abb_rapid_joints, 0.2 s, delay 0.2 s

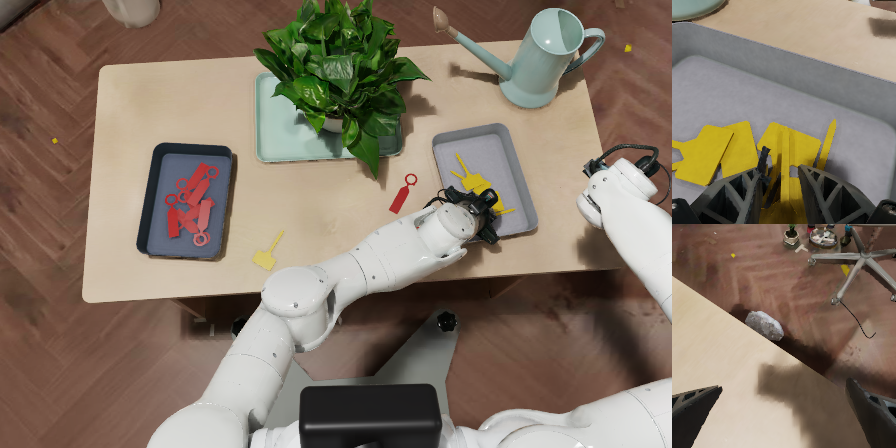R joints 12 -16 -31 -88 141 7 -60, 471 -528 150, 36 -46 -81, -79 -62 0, 81. L joints 34 -108 -3 -42 -63 28 12, 486 -298 31, 46 -55 -70, -79 -61 -3, 20. Camera 74 30 1177, 31 0 -95, -1 -100 0
T_ROB_R: MoveAbsJ [12.3,-16.2,-31.2,-88.2,141.0,6.9,-60.0], vmax, fine, tool0;
T_ROB_R: g_MoveTo 81.0;
T_ROB_L: MoveAbsJ [34.0,-107.7,-2.8,-41.6,-63.5,27.7,11.8], vmax, fine, tool0;
T_ROB_L: g_MoveTo 20.0;

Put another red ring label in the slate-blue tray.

T_ROB_R: g_MoveTo 81.9;
T_ROB_L: MoveAbsJ [31.4,-89.8,-6.0,-69.8,-68.3,42.1,17.5], vmax, fine, tool0;
T_ROB_L: g_MoveTo 40.6;
